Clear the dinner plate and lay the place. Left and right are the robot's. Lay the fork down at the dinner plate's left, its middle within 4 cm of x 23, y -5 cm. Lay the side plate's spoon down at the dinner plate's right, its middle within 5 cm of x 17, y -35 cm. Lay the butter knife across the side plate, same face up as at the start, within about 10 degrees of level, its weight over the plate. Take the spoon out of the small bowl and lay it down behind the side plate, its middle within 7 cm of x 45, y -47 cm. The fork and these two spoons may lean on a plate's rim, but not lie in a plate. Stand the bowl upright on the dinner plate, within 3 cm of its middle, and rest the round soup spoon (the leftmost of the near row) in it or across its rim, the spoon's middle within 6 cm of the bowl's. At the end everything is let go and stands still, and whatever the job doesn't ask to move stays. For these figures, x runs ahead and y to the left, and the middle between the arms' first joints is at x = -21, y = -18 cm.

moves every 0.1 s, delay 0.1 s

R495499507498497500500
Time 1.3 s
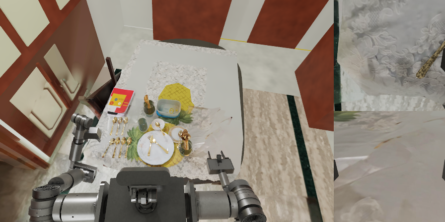C556 R589808377498539592600497504080e606783230 L382806393503600501600497498080e374783334

R489501511495494501500 L498502498
R478496526491487502491 L498502498
R468493539487482502491
R466486551488479501490e537528607
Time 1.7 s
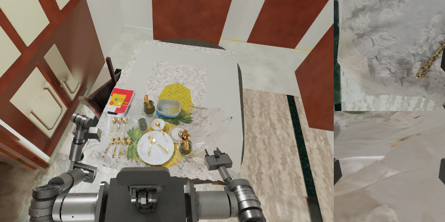C556 R579808386480552583598502522072e614788250 L382806393503600502600497498080e374783334

R464484555487478501492
R463483556486479501489
R463482558487479500491
R460482556486479500489
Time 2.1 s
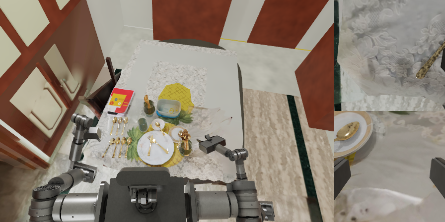C556 R564804406457569558585510551058e620791297 L382806393503600502600497498080e374783334

R458482554485479499491
R453482550484479497488
R449483547483479496490
R442483535486486493490
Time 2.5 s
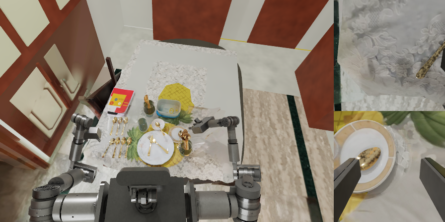C556 R546800425448582524567522571043e607779339 L382806393503600502600497498080e374783334

R437485523488493491492
R432486505494503491500
R431490490499513490500
R432495481502515490500
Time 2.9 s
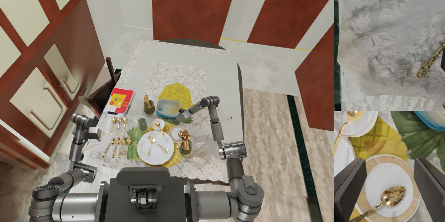C556 R521794430462591518574519564036e585766358 L382806393503600502600497498080e374783334

R433497477502516490500e434503495
R443504477501513492500e439503490
R447509477500509495500
R468515483499504497500
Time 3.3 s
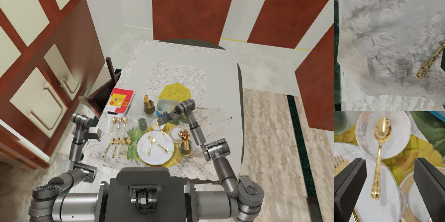C556 R500794423478594528589507546036e566766356 L382806393503600502600497498080e374783334

R483515487
R494511493
R497507495
R498504497
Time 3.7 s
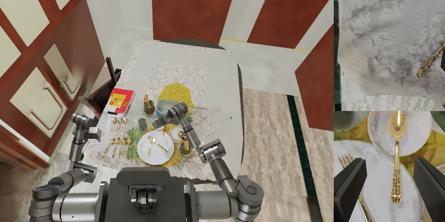C556 R496797420479594527589506546036e562767354 L382806393503600502600497498080e374783334

R498504497
R498504497
R498504497
R498502498
R499501499
hold
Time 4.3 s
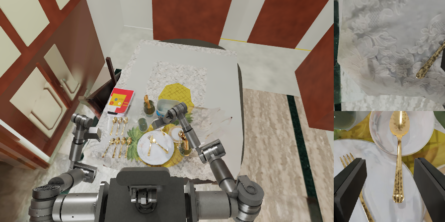C556 R496798419479594527588506546035e561767354 L382806393503600502600497498080e374783334

hold
R501509500498500498500
R502517500497500496500
R504530500494501493500
R506542500491501490500
R503535499494500493500
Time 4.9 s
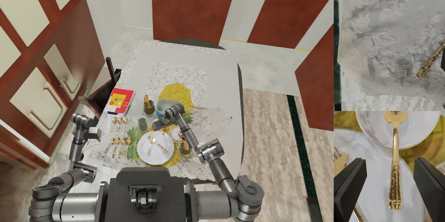C556 R498811419489598518590501545035e559767353 L382806393503600502600497498080e374783334

R500525499497500497500
R500515499
R501507499
R500502499e497503496
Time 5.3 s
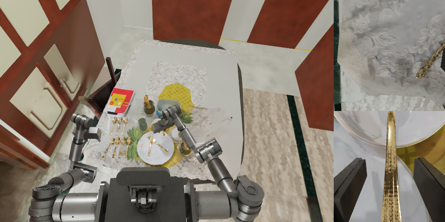C556 R498818420492598516590500544035e557766353 L382806393503600502600497498080e374783334

R500501500e496503496
hold
hold
hold
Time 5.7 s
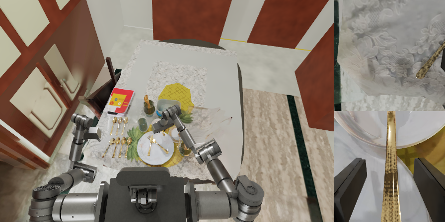C556 R498818420492598516590500544035e556767352 L382806393503600502600497498080e374783334

hold
R500500500500500500464
R500500500500500500464
R500500500500500500485
R500500500500500500491
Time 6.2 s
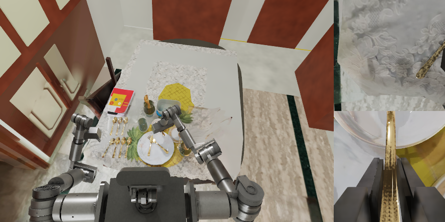C556 R498818420492598516590500544009e556767353 L382806393503600502600497498080e374783334

R500500500500500500491
R500500500500500500491
R500491500
R500483500
R506472503501499501491
R512463506502498502491
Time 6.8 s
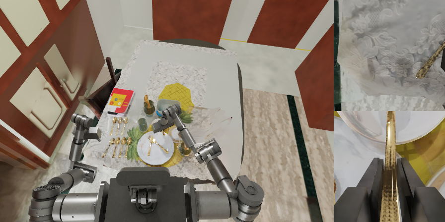C556 R498812419491598515589501546009e558766354 L382806393503600502600497498080e374783334

R530473516505495504491
R545485522506493506491
R557497525506492507491
R562503526506491508491e547518490
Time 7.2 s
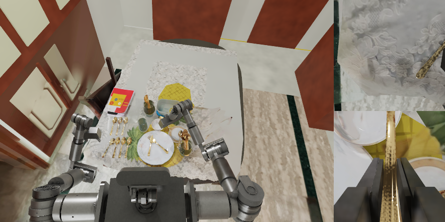C556 R513803427481596522583504556009e571768355 L382806393503600502600497498080e374783334

R565507525506494508491e544518486
R563508523506497508491
R563518518509509504491
R563527514511521501491
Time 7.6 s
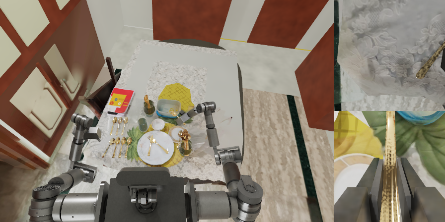C556 R539806439471590533581505558009e588775349 L382806393503600502600497498080e374783334

R552531505508518499491
R542531500505514498491
R527523499502507499491
R516515498
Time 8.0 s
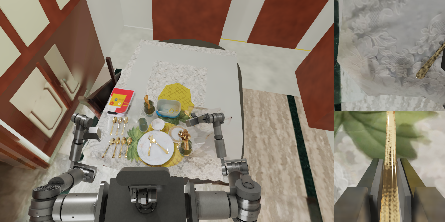C556 R556818440480586546591499540009e597784338 L382806393503600502600497498080e374783334

R508507500
R503502500
hold
hold
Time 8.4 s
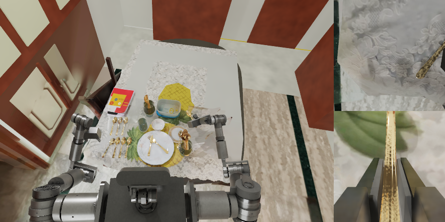C556 R558818441480586547592499540009e598785336 L382806393503600502600497498080e374783334

R502503495
R504507490500501500491
R504516492
R502522496
R501517497
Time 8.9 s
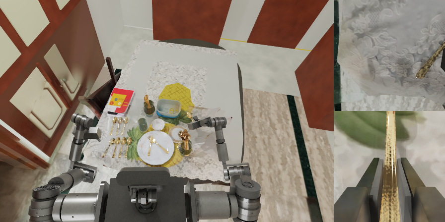C556 R559823439480586547592499540009e599787333 L382806393503600502600497498080e374783334

R501509498
R501503500500500500516
R500500500500500500516
R500499500500500500506
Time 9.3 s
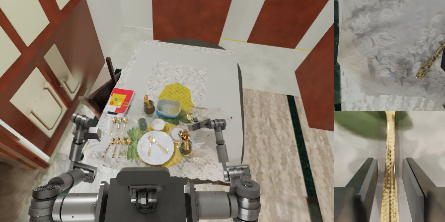C556 R559826438480586547592499540025e599787332 L382806393503600502600497498080e374783334

hold
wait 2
R500491500497500499500
R500482500495500498500
R492468496489506496500
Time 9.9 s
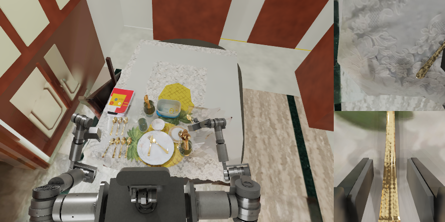C556 R560823437482589543592500539025e597784337 L382806393503600502600497498080e374783334

R484460490483511494500
R470461485481515495500
R462469480480520496500
R458477475479522498500
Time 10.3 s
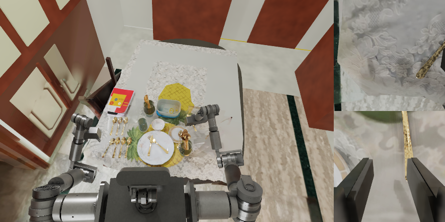C556 R551811428498599516599500514025e584773351 L382806393503600502600497498080e374783334

R455480473480523500500
R460491474483519501500
R465499477486515502500
R478506484492508502500e477498497
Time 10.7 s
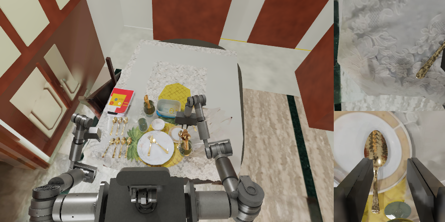C556 R536807417498600490598500483025e568763358 L382806393503600502600497498080e374783334

R488510492e486506492
R493508495
R498503498
hold
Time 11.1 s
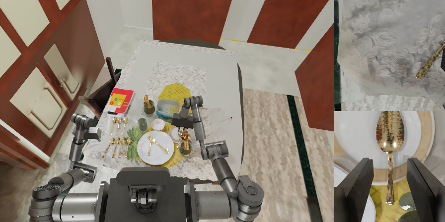C556 R533809415497599488598501482025e564764357 L382806393503600502600497498080e374783334

hold
R499505496
R498511492499500500500
R497523486498500500500
R496531481497500500500
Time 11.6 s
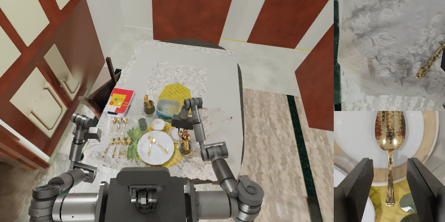C556 R533814412497599487598500482025e564767354 L382806393503600502600497498080e374783334

R497529484
R499522491
R500514495
R500508497
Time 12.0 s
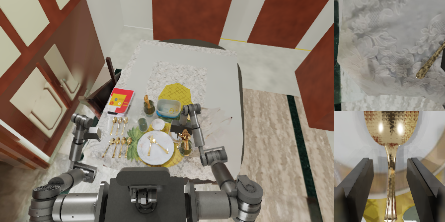C556 R532823408497599485598500482025e564771350 L382806393503600502600497498080e374783334

R500503499
hold
hold
hold
R500500500500500500475
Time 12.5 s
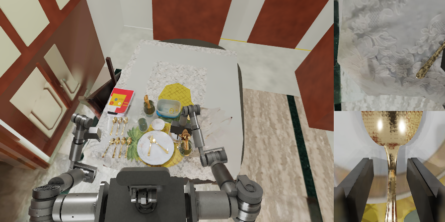C556 R532824408497599485598500482025e564772350 L382806393503600502600497498080e374783334

R500500500500500500475
R500500500500500500491
R500500500500500500491
R499500500500500500491
R501495508
R504489515
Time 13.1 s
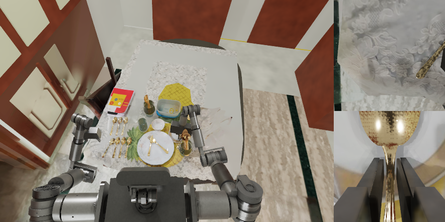C556 R532824408497599485598500482009e564770352 L382806393503600502600497498080e374783334

R504481526500499499491
R504474535
R493476522501494496491
R481480506502489493491
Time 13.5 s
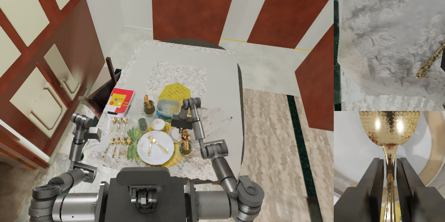C556 R532815419501599486599497486009e560761357 L382806393503600502600497498080e374783334

R464487485504484490491
R453494468505480487491
R451498458507481487491
R453499453508483488491
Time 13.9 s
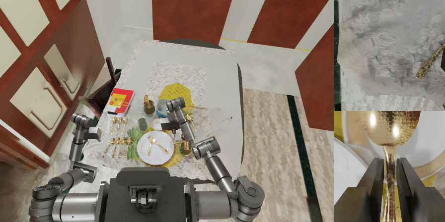C556 R517812408521598496597479509009e550762353 L382806393503600502600497498080e374783334

R475500446507494491491
R496501439507506494491
R512505437506513496491
R519505436506516498491
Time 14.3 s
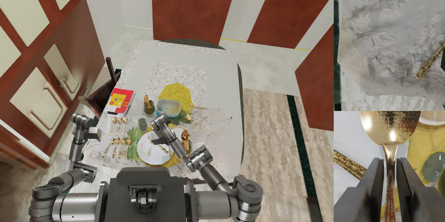C556 R513811384532595505595468502009e545775338 L382806393503600502600497498080e374783334

R521510444505513498491
R519515452503509498491
R513514470501505499491
R508512483
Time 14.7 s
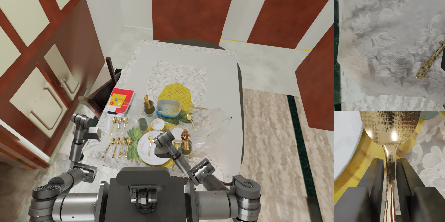C556 R521816364535594504593466486009e550786326 L382806393503600502600497498080e374783334

R504506492
R501502497
hold
hold
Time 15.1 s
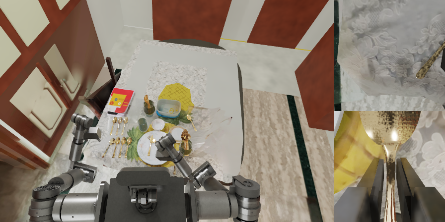C556 R522817362535594504593466486009e552788323 L382806393503600502600497498080e374783334

R502507506
R503514511500499501491
R504518512
R505519513500499500491
R504513509
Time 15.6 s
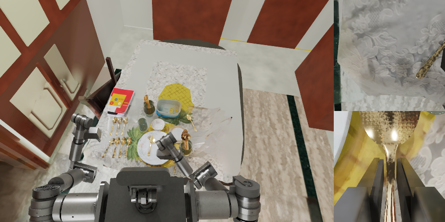C556 R523824368534594506594467487009e553789323 L382806393503600502600497498080e374783334

R502507504
R501502501500500500516
R500500500500500500516
R500500500500500500507
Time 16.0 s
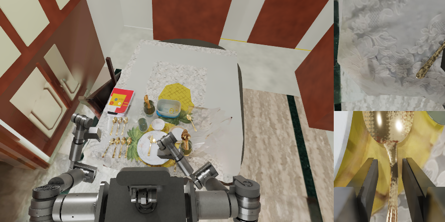C556 R524826369534594506593467487025e554789323 L382806393503600502600497498080e374783334

Re503499504
Re503499504
hold
hold
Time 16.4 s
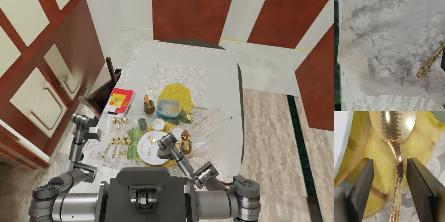C556 R523826369534594506594467487025e555789324 L382806393503600502600497498080e374783334

hold
hold
R497491498
R494482496
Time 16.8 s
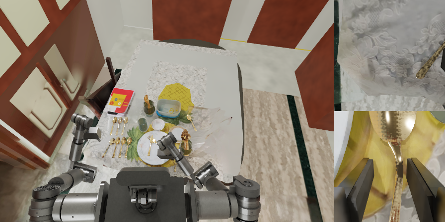C556 R524825368534594505593466487025e553788325 L382806393503600502600497498080e374783334

R479471502502500502500
R466463509504500505500
R453469522506499510500
R445478534509499514500
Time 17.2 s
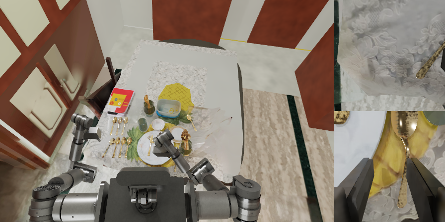C556 R511813372527596510596475486025e546783328 L382806393503600502600497498080e374783334

R443483537509499515500
R444487538509498515500e487481515
R450496533507498511500e492483517
R461505530505499506500
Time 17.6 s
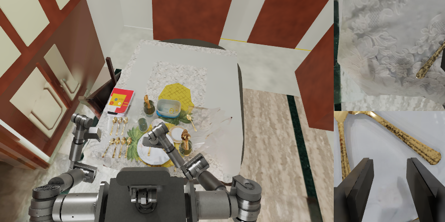C556 R487808388506597523599497486025e539776332 L382806393503600502600497498080e374783334

R474509519502499503500
R485510509
R494506504e503495509
R498501501e504497508
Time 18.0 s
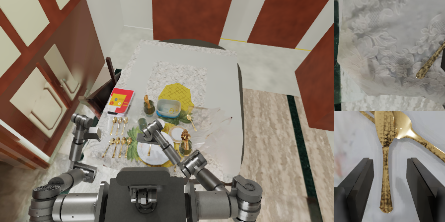C556 R478812392502597524599501487025e536772335 L382806393503600502600497498080e374783334

R501499502
hold
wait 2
R500513500493501501500
R500527500487501502500
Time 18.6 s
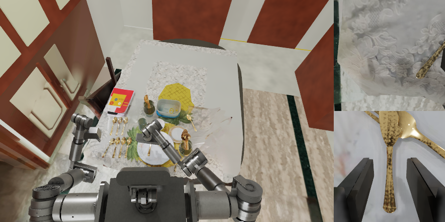C556 R479814393503598520599500487025e537771337 L382806393503600502600497498080e374783334

R500531500489501502500
R501533500491501501500
R501522499495501501500e507499507
R501509499e509500507
